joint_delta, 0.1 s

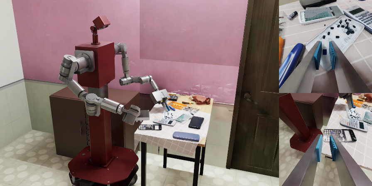R joints 158 -67 20 25 -59 93 -113, 423 -238 99, -21 76 -61, 95 30 4, 16. L joints -96 -89 128 -101 1 57 -7, 516 153 24, 63 -41 -66, -54 -84 0, 15. Camera 956 -1674 842, -32 88 -34, 94 35 0

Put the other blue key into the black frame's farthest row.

R505495496486500503497498 L499501500505501497502499
